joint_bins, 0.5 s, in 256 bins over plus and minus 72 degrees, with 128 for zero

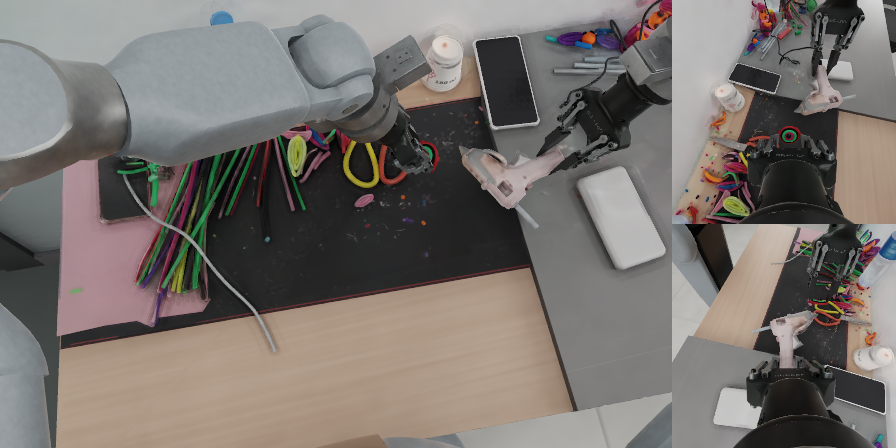R joints -127 -35 45 82 46 26 -52, 394 -371 127, -10 46 -88, 98 20 0, 28. L joints -28 -89 97 -74 -99 31 17, 446 -207 120, -3 -46 -89, -98 -15 11, 43. Camera 104 -2 989, 30 -7 -95, -23 -97 0

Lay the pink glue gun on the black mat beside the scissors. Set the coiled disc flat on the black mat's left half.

124 127 135 126 122 134 122 0 129 130 126 128 145 121 135 94
